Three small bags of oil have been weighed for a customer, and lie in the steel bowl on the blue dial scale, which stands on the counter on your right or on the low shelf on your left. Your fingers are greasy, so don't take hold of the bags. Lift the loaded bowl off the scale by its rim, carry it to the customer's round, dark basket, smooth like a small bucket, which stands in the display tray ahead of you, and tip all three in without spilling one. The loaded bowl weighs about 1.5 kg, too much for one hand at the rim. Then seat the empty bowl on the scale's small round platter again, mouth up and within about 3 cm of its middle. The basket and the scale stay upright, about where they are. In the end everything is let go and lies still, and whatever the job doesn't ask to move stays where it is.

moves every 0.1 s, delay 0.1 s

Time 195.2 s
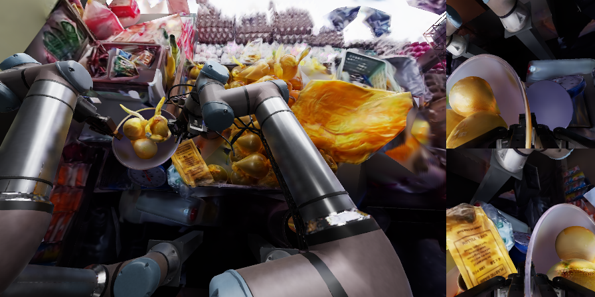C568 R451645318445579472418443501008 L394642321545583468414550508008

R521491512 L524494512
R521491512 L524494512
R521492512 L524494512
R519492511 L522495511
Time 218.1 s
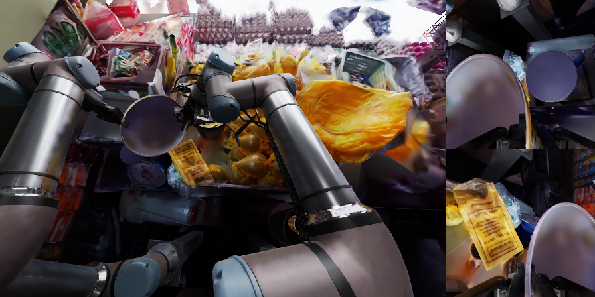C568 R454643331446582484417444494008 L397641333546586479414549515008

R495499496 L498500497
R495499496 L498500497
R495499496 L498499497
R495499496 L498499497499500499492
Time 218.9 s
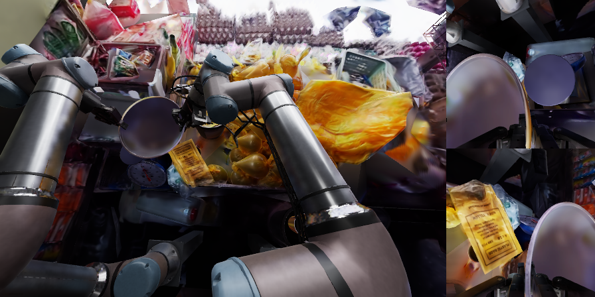C568 R453643329446582483417444495008 L396641332546586478414549514008

R497498499
R498498499
R498498499 L501498501
R498498499 L501498501
R498498499 L501498501
R498498499 L501499501
R498498499
R498498499
R498498499
R498498499
R498498499 L501499500
R493499496 L497500497499500500492
R488501493499500500492 L492501494
R484502490 L487502490
R481503487498500501492 L484502488498500500492
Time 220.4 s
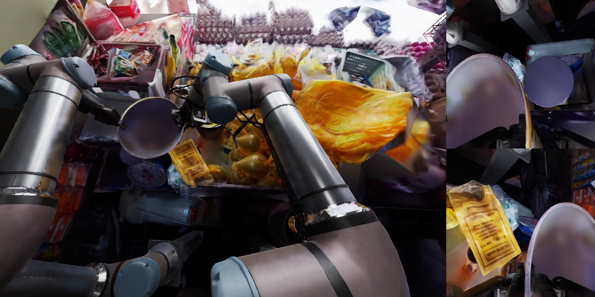C568 R451643328446582482417444495008 L394642331546586477414549513008

R479503486 L482503487
R478503485497500501492 L482503486497500500492
R478503485 L481504486497500500492
R478503485497499501492 L481504486497500500492
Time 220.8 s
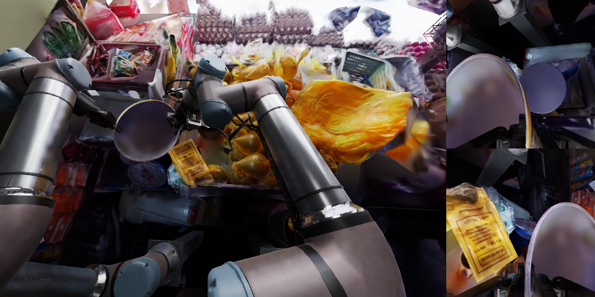C568 R447644325445581481417444496008 L390642328546586476414550512008

R482502488 L485503489
R482503489 L485503489
R481504489498500501492 L485503489498500500492
R480504488 L483504489
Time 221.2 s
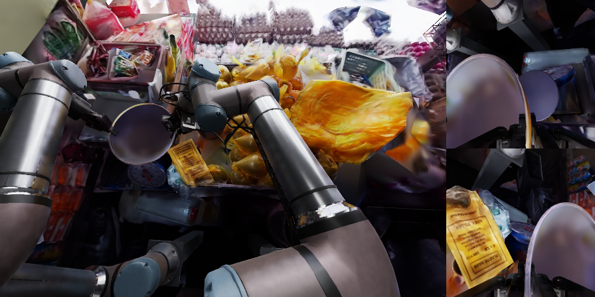C568 R443645323445581479418443497008 L385643325546585474414549512008

R479505487498500500492 L482505488497500500492
R478505487 L481505488
R478505486498500500492 L481505488
R477505486498500501492 L481505488498500500492
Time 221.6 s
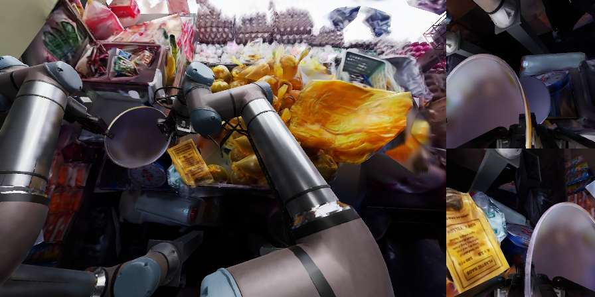C568 R438647320445581478418443498008 L381645322545585473414550511008

R477505486 L481505488498499500492
R481504488498500501492 L484504490
R481506490 L484506491
R481508491 L484508492498500500492
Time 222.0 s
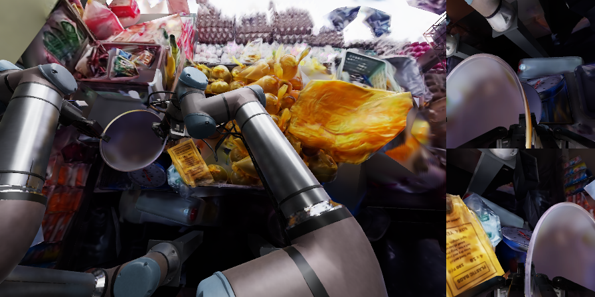C568 R433648317445580477418443499008 L376646319545585472414549509008

R481509491 L484510492
R481510492499499500492 L484510492
R482510492 L485510493
R483509493 L486509494
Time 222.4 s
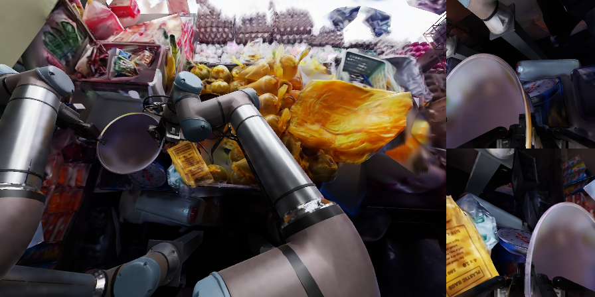C568 R429651315445580476418443499008 L372648318545584471413549509008

R484508493 L487509494
R485507494 L488508495
R486507494499500501492 L490508495
R488506495 L491507496
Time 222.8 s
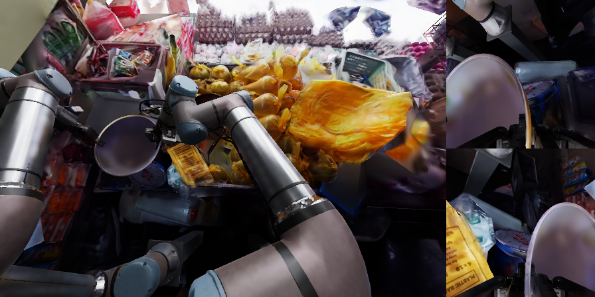C568 R426653314445580475418443499008 L369651316545584471413549509008

R489505495 L492506496
R490504496 L493506496
R491503496 L494505497
R493504497 L496505498
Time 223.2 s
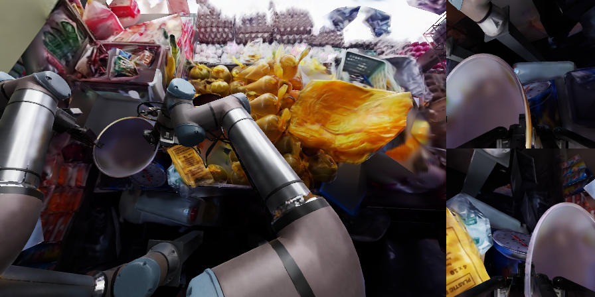C568 R424655313445580475418443500008 L367652315545584471413549509008

R495504498 L498505498
R496505498 L499506499
R497505499 L500506499
R497504499 L500506500
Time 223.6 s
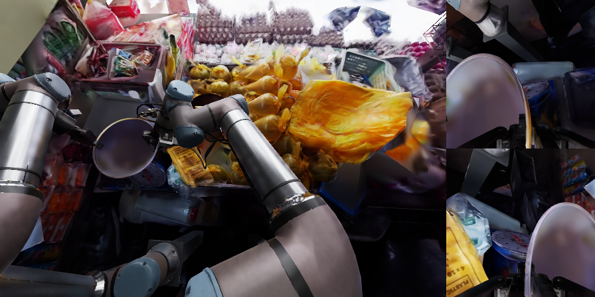C568 R423656313445580475418443500008 L366653315545584471413549509008

R497504499 L500505500
R497503499 L500505500
R497503499 L500504500
R497503499 L500504499
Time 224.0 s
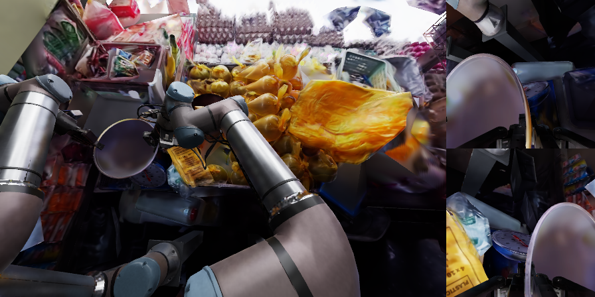C568 R423657313445580475418443500008 L366655315545584471413549509008

R498503499 L501504499
R498503499 L501504499
R498503499 L501504500
R498503499 L501504500
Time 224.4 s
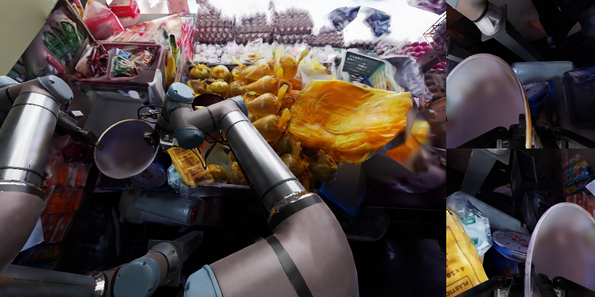C568 R423658313445580475418443500008 L366656315545584471413549509008

R497503499 L500504500
R497503499 L500504500
R497502499 L500504499
R498501499 L501503499
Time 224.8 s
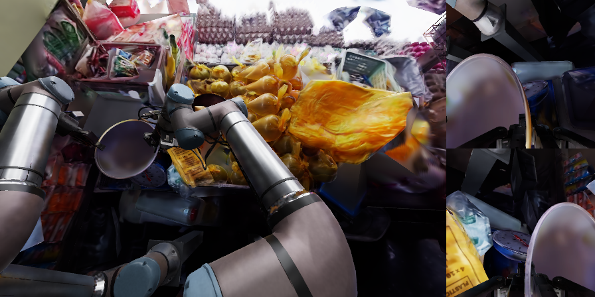C568 R422659313445580475418443500008 L365657315545584471413549509008

R498501499 L501502499
R498501499
hold
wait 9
R499500498500500500527 L502500500499500499527
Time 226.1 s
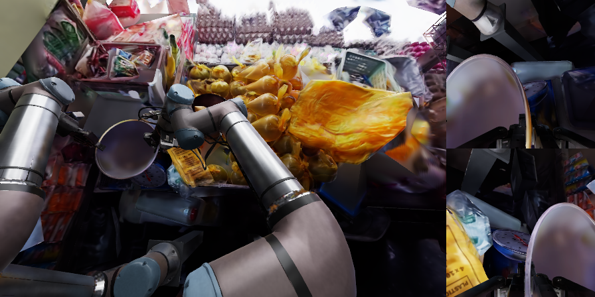C568 R422659313445580475418443500008 L365657315545584471413549509008

R499500498500500500527 L502500500499500499527
R499500498500500500527 L502500500499500499527
R499500499500500500527 L502500500499500499527
R501500500500500500515 L500499500500500500518
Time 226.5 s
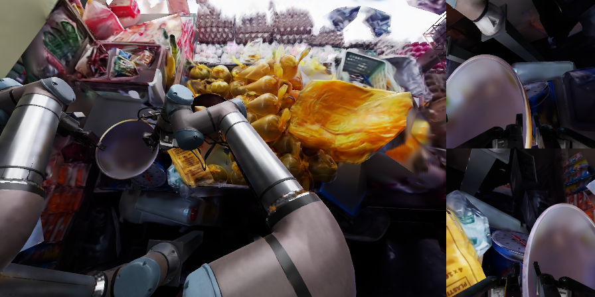C568 R422659312445579475418443500035 L366657315546584470414550509033

hold
hold
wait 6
R503494499 L496495500500500502505
R506489499 L493491500500499503505
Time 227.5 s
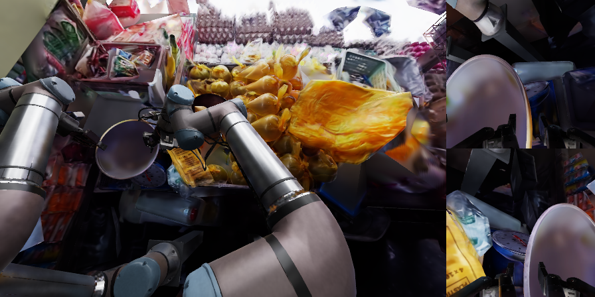C568 R422659312445579475418443500035 L366657315545584470414550509034

R509485498 L490486499500499505505
R512482498 L488482499500499506505
R513481498 L487480499500499507500
R514480498 L487479499500499507500
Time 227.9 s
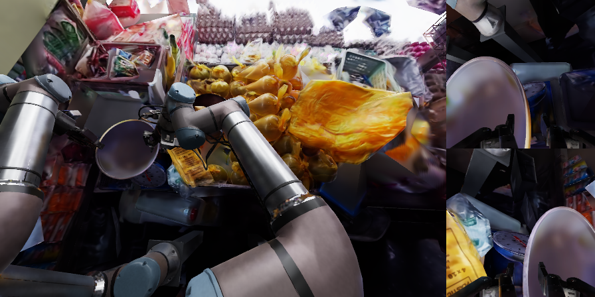C568 R425655312445579475418443500035 L363653315541586471411546508039

R511483499 L489482499500500506500
R511482499500500500540 L491482499500499505540
R510481500500501499540 L494480500500499504540
R510479500500501499540 L496479500500499503540
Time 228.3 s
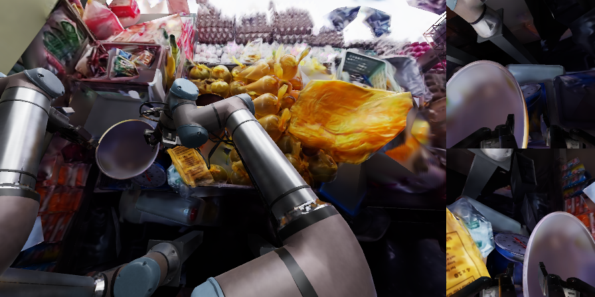C568 R427651311445579475418443500035 L361649315538588471410542508039

R510477501500502499540 L498477501501499503540
R510477501501502499537 L498476501501499503536
R509477501501502499522 L499477501501499503520
R507483501501501499512 L499482500500499502507
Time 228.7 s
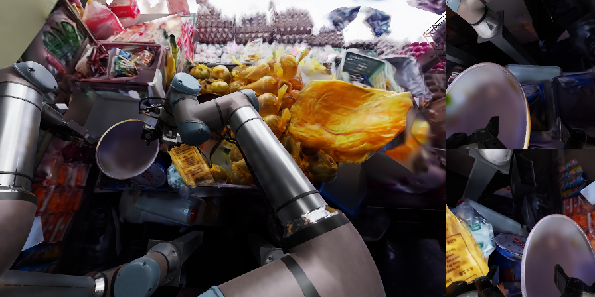C568 R430646311445580475417444501075 L360643315536589472408539507079

R504488501500501500512 L500488500500499501508
R502493501 L500493500
R501496501 L500497500
R500498501
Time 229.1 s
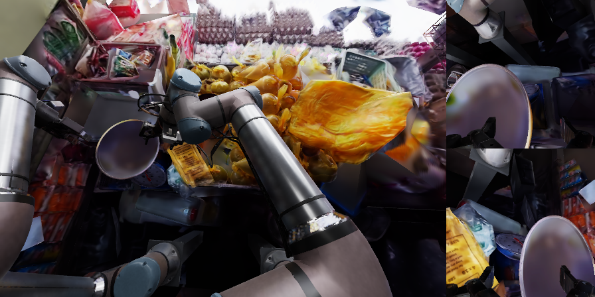C568 R431644311445580476417444502087 L360640315535589472408539507087

hold
hold
hold
hold
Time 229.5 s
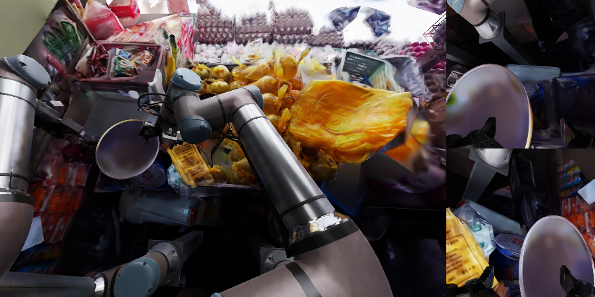C568 R431643311445580476417444502087 L360640315535589472408539507087

hold
hold
hold
hold
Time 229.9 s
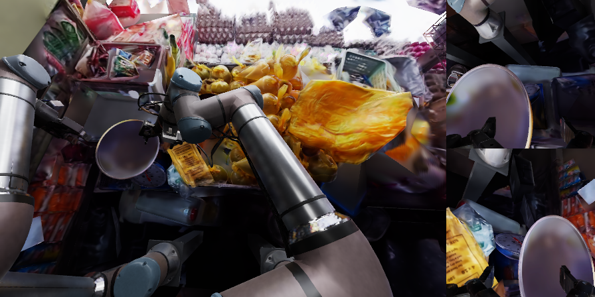C568 R431643311445580476417444502087 L360640315535589472408539507087

hold
hold
hold
hold
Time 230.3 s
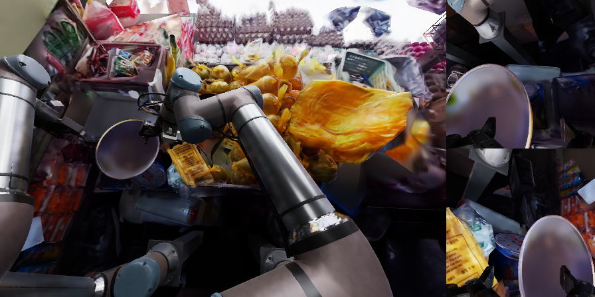C568 R431643312445580476418443502087 L360640315536589472408539507087

done
